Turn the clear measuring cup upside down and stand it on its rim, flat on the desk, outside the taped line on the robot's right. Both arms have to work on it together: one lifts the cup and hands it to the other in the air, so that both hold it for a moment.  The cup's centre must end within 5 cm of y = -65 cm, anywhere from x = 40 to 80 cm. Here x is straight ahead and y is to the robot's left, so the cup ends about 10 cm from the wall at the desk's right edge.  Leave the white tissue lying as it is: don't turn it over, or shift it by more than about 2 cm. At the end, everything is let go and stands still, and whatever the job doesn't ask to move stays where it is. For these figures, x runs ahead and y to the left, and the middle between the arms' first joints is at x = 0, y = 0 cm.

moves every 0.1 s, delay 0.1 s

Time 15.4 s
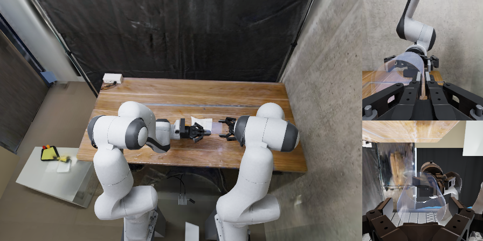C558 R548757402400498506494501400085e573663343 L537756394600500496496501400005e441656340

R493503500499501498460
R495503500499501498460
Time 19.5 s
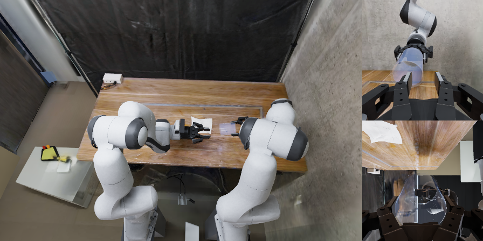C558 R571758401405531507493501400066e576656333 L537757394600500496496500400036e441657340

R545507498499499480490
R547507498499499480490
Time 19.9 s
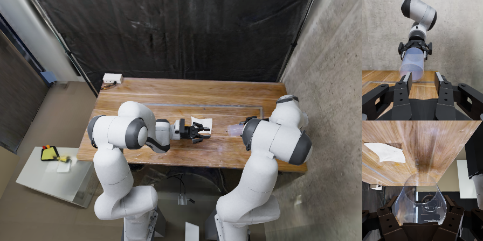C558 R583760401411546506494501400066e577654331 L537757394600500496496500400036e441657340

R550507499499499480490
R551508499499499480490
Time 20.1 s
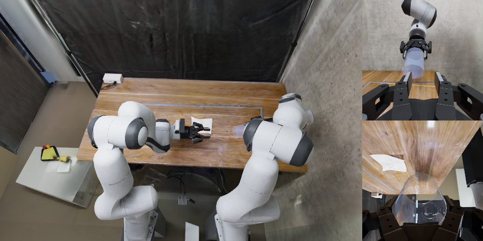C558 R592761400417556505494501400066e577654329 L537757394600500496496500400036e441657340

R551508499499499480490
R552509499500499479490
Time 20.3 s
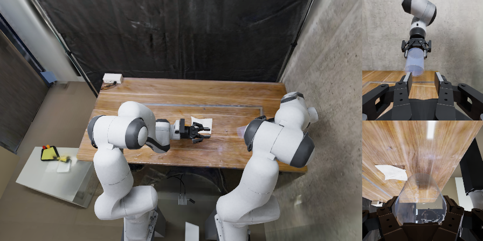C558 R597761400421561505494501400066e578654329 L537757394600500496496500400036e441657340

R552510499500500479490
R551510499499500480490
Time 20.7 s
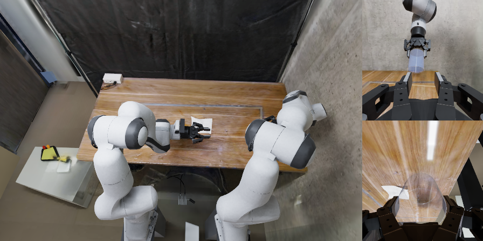C558 R614764399435576505494501400066e578653328 L537757394600500496496500400036e441657340

R550512500499499480490
R551514500499499479490
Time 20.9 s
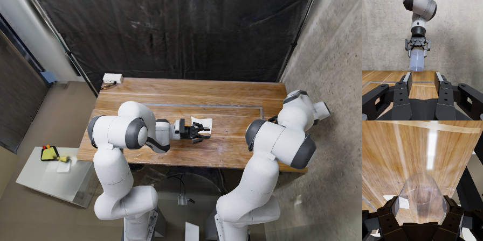C558 R619765399441581504494501400066e578653328 L537757394600500496496500400036e441657340

R551516500499499479490
R548517500498499480490
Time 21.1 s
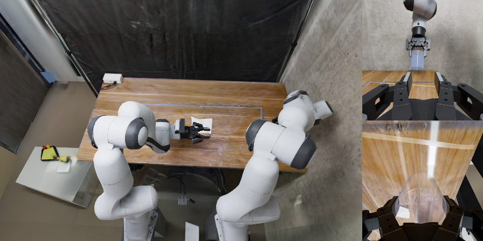C558 R628767398451587505494502400066e579653328 L537757394600500496496500400036e441657340

R549519500498499479490
R550522500497499477490
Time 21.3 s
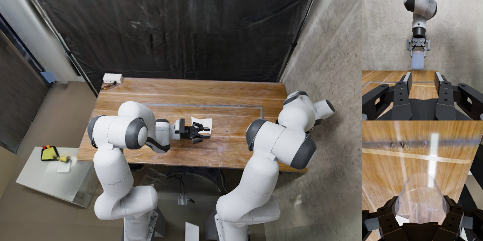C558 R634769398458591505494502400066e579654329 L537757394600500496496500400036e441657340

R544521500497498479490
R543524500497498478490
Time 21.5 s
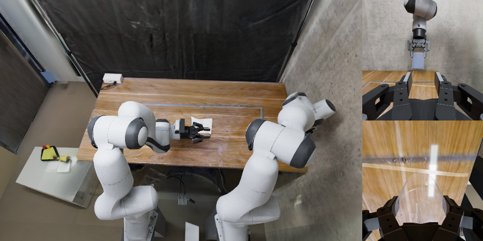C558 R641771398468595504494502400066e579655330 L537757394600500496496500400036e441657340

R544526500497498476490
R536523500498499480490
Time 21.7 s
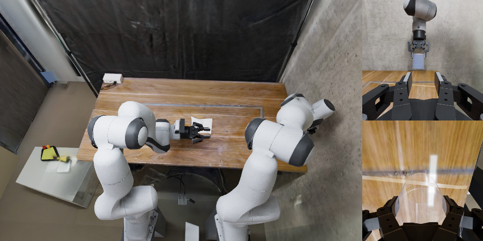C558 R646773398474597503495502400066e578655331 L537757394600500496496500400036e441657340

R534527498498499480490
R534529498498499481490
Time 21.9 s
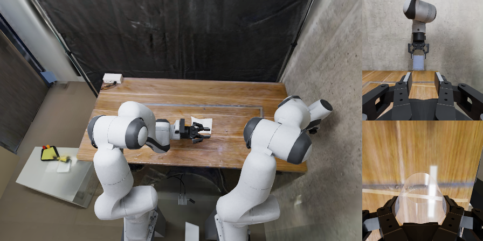C558 R651776398483599503495502400066e578656333 L537757394600500496496500400036e441657340

R531527497497499483490
R525528497497498487490
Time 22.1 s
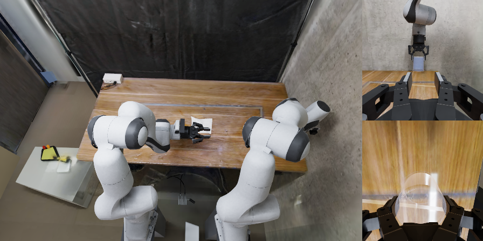C558 R656780398491600503495502400066e577658335 L537757394600500496496500400036e441657340

R519527498498498491490
R515526500499498494490
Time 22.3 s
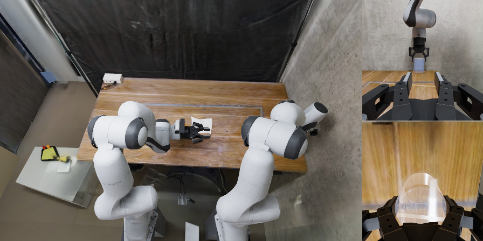C558 R659784396497600501494500400066e577660339 L537757394600500496496500400036e441657340

R513524502500498496490
R512521503500498497490
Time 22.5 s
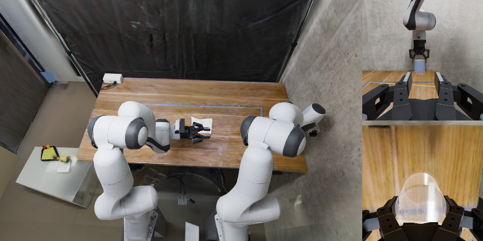C558 R660787396498600499494499400066e578662340 L537757394600500496496500400036e441657340

R512517505501498498490
R512515506502497498490
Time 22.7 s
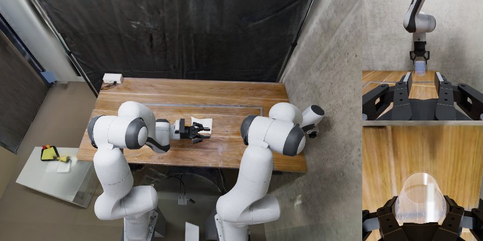C558 R661789395498600499494498400066e578663341 L537757394600500496496500400036e441657340

R511513508502497498490
R511513507502497498490
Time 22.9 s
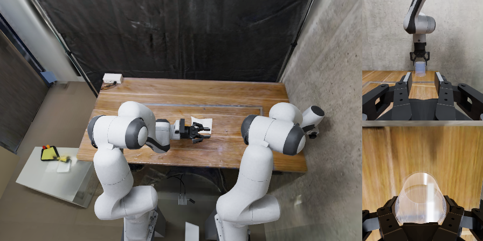C558 R662791395498600499494498400066e579664342 L537757394600500496496500400036e441657340

R510514507502497497490
R509512507502497497490
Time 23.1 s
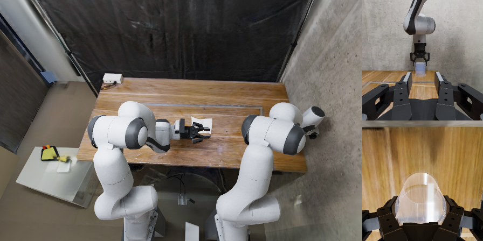C558 R663792395498600499494499400066e580665343 L537757394600500496496500400036e441657340

R507509507502497497490
R506507507502497498490
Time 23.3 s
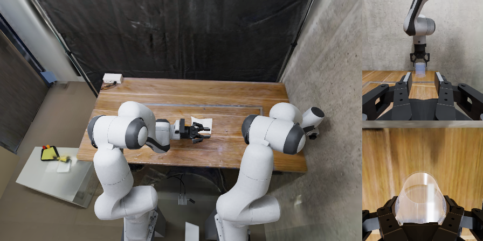C558 R663793395498600499494498400066e580665344 L537757394600500496496500400036e441657340

R506505507502497498490
R506504507502497498490
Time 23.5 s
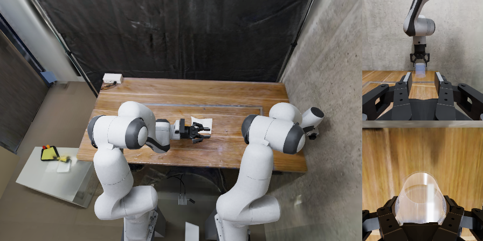C558 R663793395498600499494498400066e580665344 L537757394600500496496500400036e441657340

R506504507502497498490
R505504506501498498490
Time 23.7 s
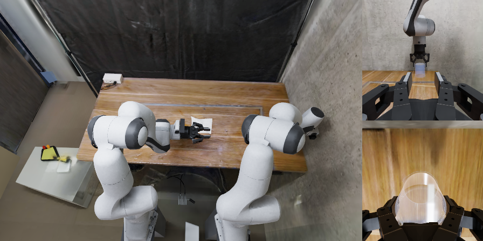C558 R663793396499600500495500400066e580666344 L537757394600500496496500400036e441657340

R504504504
R502503502
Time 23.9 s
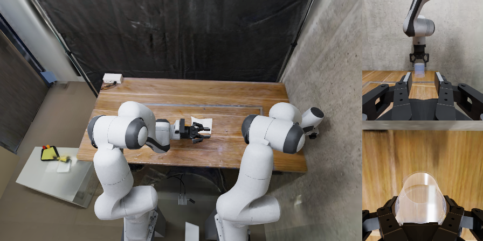C558 R664794396499600500496500400066e580666344 L537757394600500496496500400036e441657340

R501502501
hold
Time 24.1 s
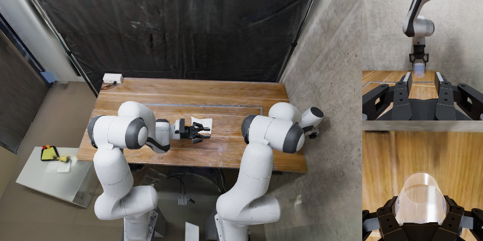C558 R664794397500600500496500400066e580666345 L537757394600500496496500400036e441657340

hold
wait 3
R500501499500500500519
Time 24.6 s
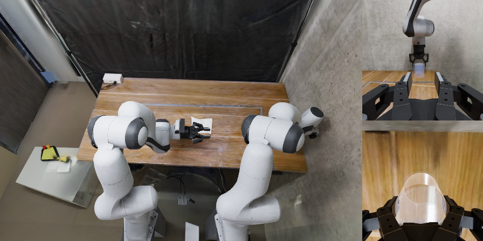C558 R664794397500600500496500400066e580666345 L537757394600500496496500400036e441657340

R500501499500500500519
R500500499500500500519
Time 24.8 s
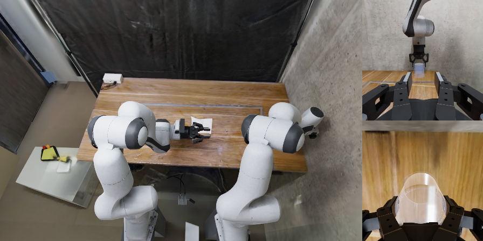C558 R665794397500600500496500400072e580667345 L537757394600500496496500400036e441657340

R500498499500500500513
R499483500
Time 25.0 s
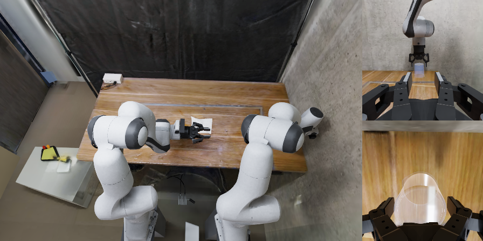C558 R665795397500600500496500400083e580667345 L537757394600500496496500400036e441657340

R499468500
R499447500
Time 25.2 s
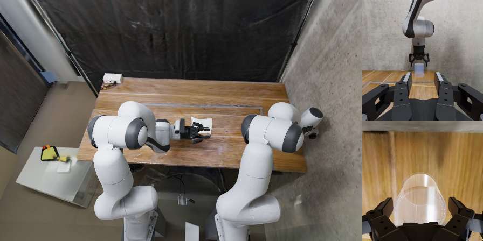C558 R665794397501600500496500400085e580667345 L537757394600500496496500400036e441657340

R496430497
R492439495
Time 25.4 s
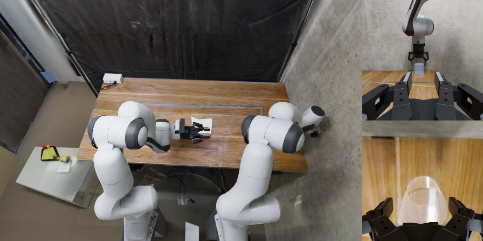C558 R667790398502600501498501400085e580665344 L537757394600500496496500400036e441657340

R489455493499502503500
R488474491498502503500
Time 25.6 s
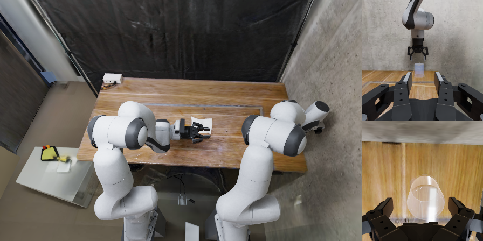C558 R667779400502600503498503400085e579661340 L537757394600500496496500400036e441657340

R489488488497502502500
R490494487496502502500
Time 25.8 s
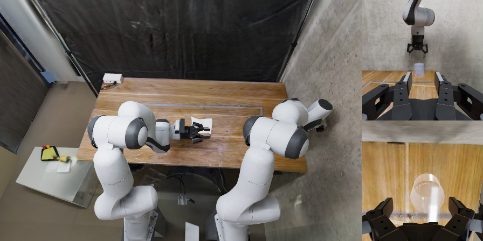C558 R667778400501600503498503400085e579660338 L537757394600500496496500400036e441657340

R491495488496502502500
R492493490497502501500
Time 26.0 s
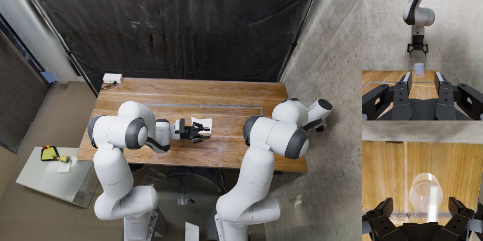C558 R666778399501600502498502400085e579660338 L537757394600500496496500400036e441657340

R494493493
R496493496
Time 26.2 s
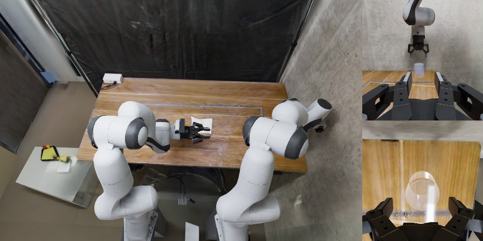C558 R665777397501600499497499400085e578659337 L537757394600500496496500400036e441657340

R497496498
R499498499
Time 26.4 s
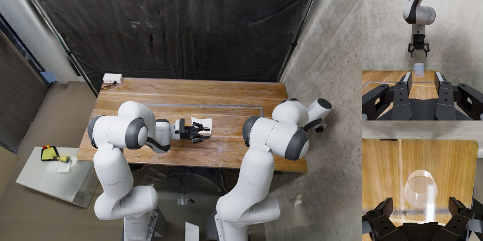C558 R664776397500600500496500400085e578658336 L537757394600500496496500400036e441657340

hold
R501502501
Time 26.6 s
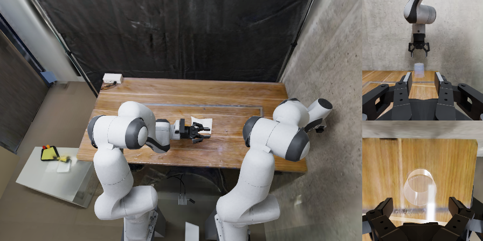C558 R664776397500600500496500400085e578658336 L537757394600500496496500400036e441657340

R502502501
R502502502
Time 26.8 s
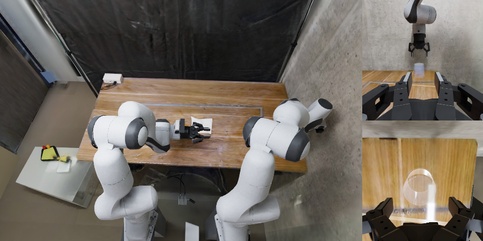C558 R664776396500600500496500400085e578658335 L537757394600500496496500400036e441657340

R502502502
R502502502
R502502502
R502502502
R502502502
R502502502
R502501502
R502501502
R502500502
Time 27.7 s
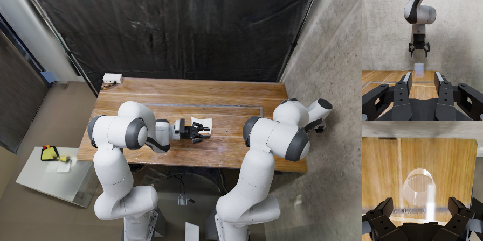C558 R664776396500600500496500400085e578658336 L537757394600500496496500400036e441657340

R502500502
R502500501
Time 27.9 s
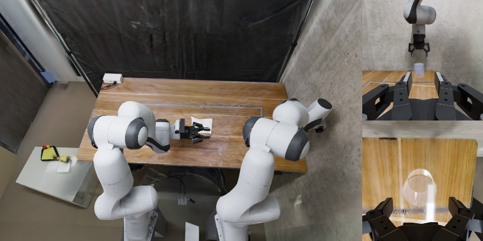C558 R664776397500600500496500400085e578658336 L537757394600500496496500400036e441657340

hold
hold
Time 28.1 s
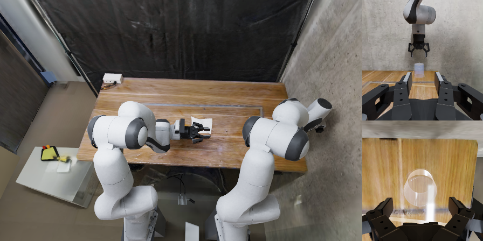C558 R664776397500600500496500400085e578658336 L537757394600500496496500400036e441657340

hold
hold
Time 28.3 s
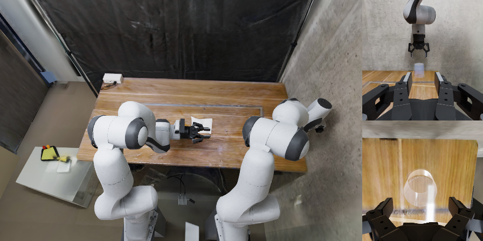C558 R664776397500600499496500400085e578659336 L537757394600500496496500400036e441657340

hold
hold
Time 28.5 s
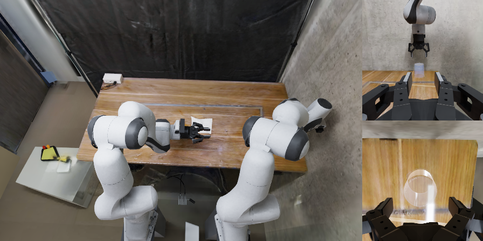C558 R664776397500600499496500400085e578659336 L537757394600500496496500400036e441657340

hold
hold
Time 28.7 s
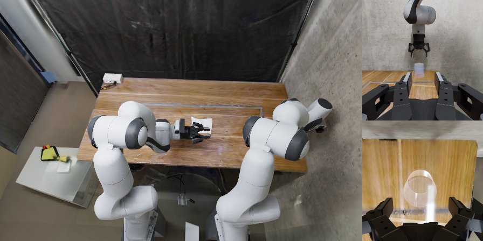C558 R665776397500600500496500400085e578659336 L537757394600500496496500400036e441657340

hold
hold
